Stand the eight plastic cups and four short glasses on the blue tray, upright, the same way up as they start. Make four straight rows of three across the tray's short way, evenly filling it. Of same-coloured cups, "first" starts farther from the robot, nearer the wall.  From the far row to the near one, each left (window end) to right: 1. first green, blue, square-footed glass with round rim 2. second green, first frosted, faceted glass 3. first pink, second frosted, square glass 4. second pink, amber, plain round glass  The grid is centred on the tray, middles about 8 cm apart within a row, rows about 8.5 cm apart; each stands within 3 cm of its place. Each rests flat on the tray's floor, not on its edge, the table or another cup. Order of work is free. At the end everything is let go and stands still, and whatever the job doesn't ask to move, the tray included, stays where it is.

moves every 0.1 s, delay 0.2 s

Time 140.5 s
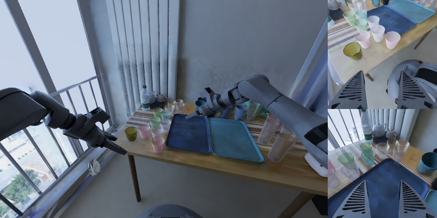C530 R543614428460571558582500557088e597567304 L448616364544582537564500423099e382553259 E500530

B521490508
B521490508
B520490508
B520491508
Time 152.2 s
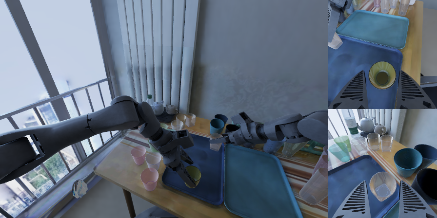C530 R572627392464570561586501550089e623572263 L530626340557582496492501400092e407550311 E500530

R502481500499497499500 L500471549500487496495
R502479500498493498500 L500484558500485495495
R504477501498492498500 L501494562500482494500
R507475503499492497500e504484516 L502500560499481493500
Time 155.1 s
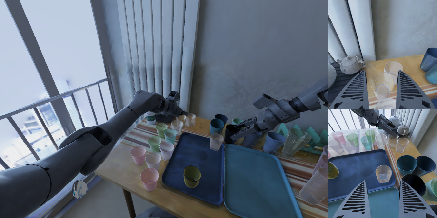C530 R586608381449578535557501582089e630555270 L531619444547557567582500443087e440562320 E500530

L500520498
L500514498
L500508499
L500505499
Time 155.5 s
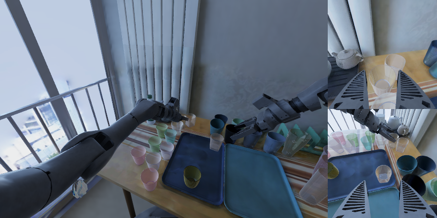C530 R586608381449579535557501582089e630555270 L531627444547557567582500443087e441564319 E500530

L500503499499500500495
L501502499499500501495
L500501499500500501490
L499500500500500500490
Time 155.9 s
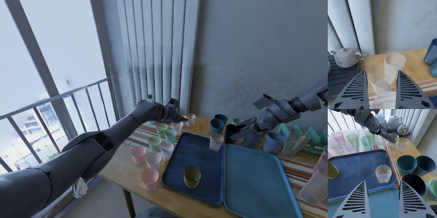C530 R586608381449579535557501582089e630555270 L531628443547557567582500442081e442564319 E500530

L499501500500500500490
L498502500500500500490
L498502500500500500495
L499502500500500500495
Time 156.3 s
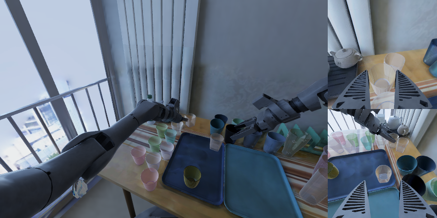C530 R586608381449579535557501582089e630555270 L531628443547557567582500442074e442564319 E500530

L499492500499500500495
L499483500499500500505
L501459500500503500500
L503440501501506500500
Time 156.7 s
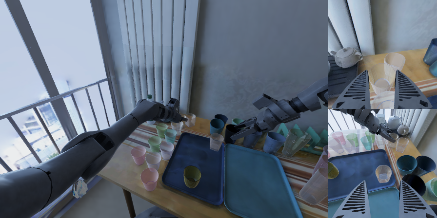C530 R586608381449579535557501582089e630555270 L530626443547558566582500442074e441562320 E500530

L502435498501507499500
L502439493501508499500
L505459474501508500500
L508476459501509500500
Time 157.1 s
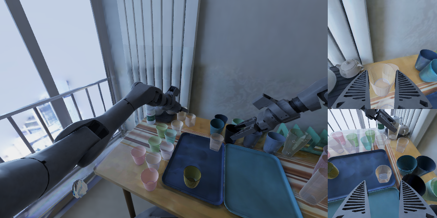C530 R586608381449579535557501582089e630555270 L531605441553558562576499435074e436558321 E500530

L511494442500511500500
L510500435500512500500e474524480
L511502431500513500500
L512503431499514499500
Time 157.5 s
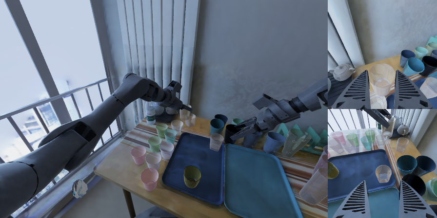C530 R586608381449579535557501582089e630555270 L535599421561557554566501425074e427560318 E500530

L512502431499514499500
L510501432500514500500
L511500431500514500500e476500485
L511500432500514500500e477497487
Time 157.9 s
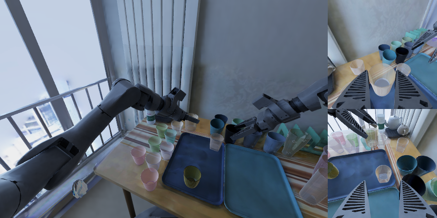C530 R586608381449579535557501582089e630555270 L540599394571557541550500414074e418565310 E500530

L510499435501513500500
L511499433500513500500
L512500430500512500500
L512500431500511500500
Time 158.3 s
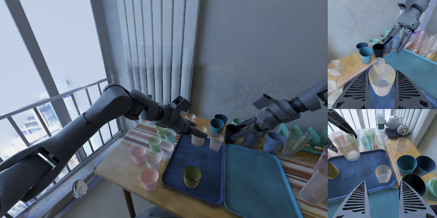C530 R586608381449579535557501582089e630555270 L544599367577558528534500406074e410566305 E500530

L512500432500510500500e489499491
L511500434500509500500e490497493
L507498452500506500500
L506498465500504499500
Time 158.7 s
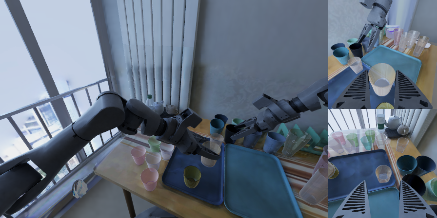C530 R586608381449579535557501582089e630555270 L548600341580558517520500402074e407568301 E500530

L504499481e497497499
L503498490e497494501
L500497501
L501496500
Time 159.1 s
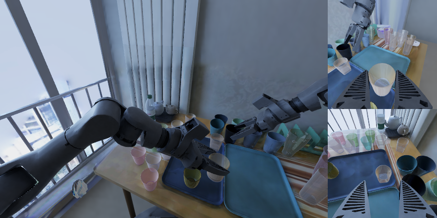C530 R586608381449579535557501582089e630555270 L550600332580558514517499402074e406568300 E500530

L502497499
L502497499
L502497498
L501498498
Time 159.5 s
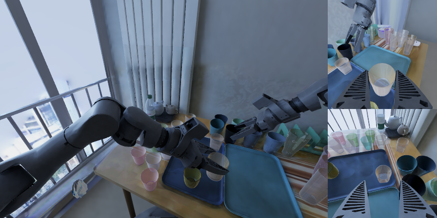C530 R586608381449579535557501582089e630555270 L550600332581558514517500402074e405567300 E500530

hold
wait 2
L500513500500500500508
L500526500
L498547500
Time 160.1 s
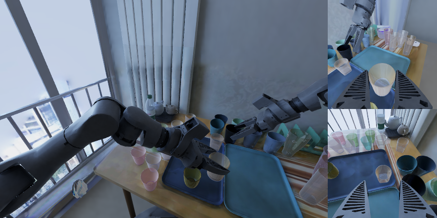C530 R586608381449579535557501582089e630555270 L550600332581557514517500401074e405567299 E500530

L497560502e491506485
L497553500
L496539502
L498524502
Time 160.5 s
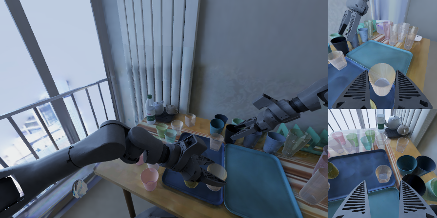C530 R586608381449579535557501582089e630555270 L551619331581557513516500401074e403569295 E500530

L498517501
L498509500
L498506500
L498505501500500501517
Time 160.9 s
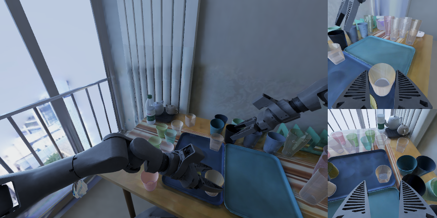C530 R586608381449579535557501582089e630555270 L550626331581557514517500401074e402570293 E500530

L498504500500500501517
L498492501500500501511
L498481501
L489475510500501503500
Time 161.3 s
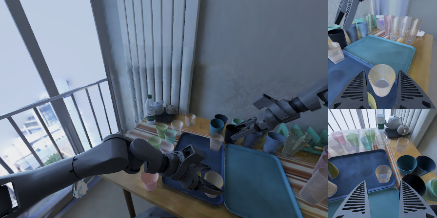C530 R586608381449579535557501582089e630555270 L550625331581557513517499401090e402569294 E500530

L481476518499502505500
L466486534500503508500
L455497544500504510500
L449502553500504512500
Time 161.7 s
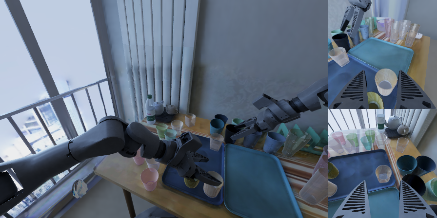C530 R586608381449579535557501582089e630555270 L544615336579561509513499401090e401562299 E500530

L450500555500504513500
L450498557501504513500
L450496557501505512500
L452496555502504510500
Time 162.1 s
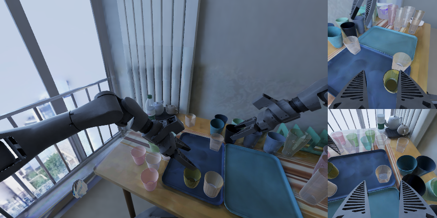C530 R586608381449579535557501582089e630555270 L525617354567574502505498400090e400547306 E500530

L455495554502503508500e509476514
L467499539501502506500
L478502526501500503500
L489503512
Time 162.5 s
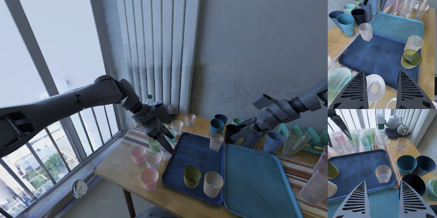C530 R586608381449579535557501582089e630555270 L508617373558581499500499400090e403537311 E500530

L494503505
L496503502
L496503501
L496503501
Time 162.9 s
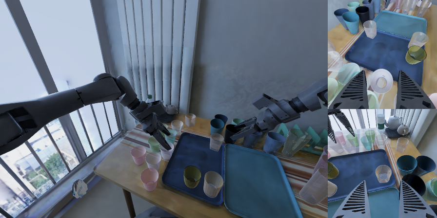C530 R586608381449579535557501582089e630555270 L506617375558581500500500400090e403536312 E500530

L497502501
hold
hold
hold
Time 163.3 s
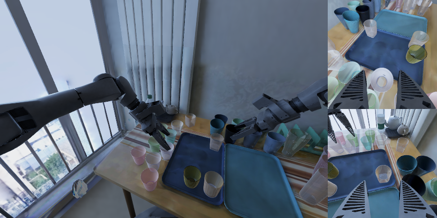C530 R586608381449579535557501582089e630555270 L505618376557582500500500400090e403537312 E500530

hold
L500512500
L500523500
L501528499
L502526499
L503518499
L503512499
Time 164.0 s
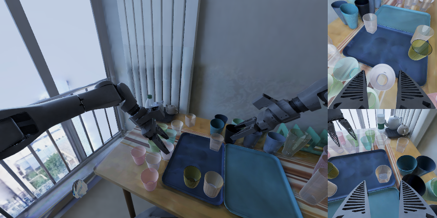C530 R586608381449579535557501582089e630555270 L505627376557582500500500400090e404539312 E500530

L503506500
L502503500e502495503
L502501500500501500495e501494503
L502495503500500499495
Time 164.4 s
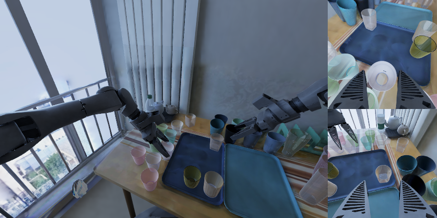C530 R586608381449579535557501582089e630555270 L505631375557582499500499400090e404541312 E500530

L502496501500500499490
L503497500500500499490
L503500498500500500490
L502500498500500500490
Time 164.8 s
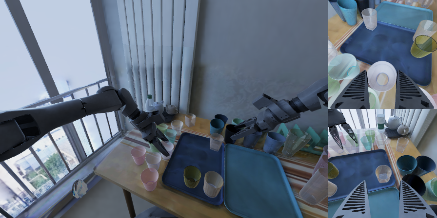C530 R586608381449579535557501582089e630555270 L505630376557582500500500400080e405540313 E500530

L501500499500500500495
L500500500500500500495
L500491500500500500495
L500481500500500500505
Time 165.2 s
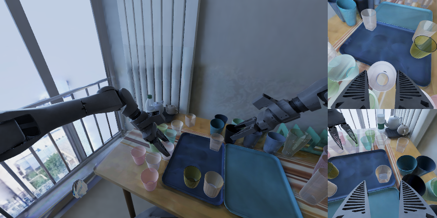C530 R586608381449579535557501582089e630555270 L505630376557582500500500400080e405539313 E500530

L510473502500499500500
L518471504500497500500
L537479504501496500500
L550489506501494500500
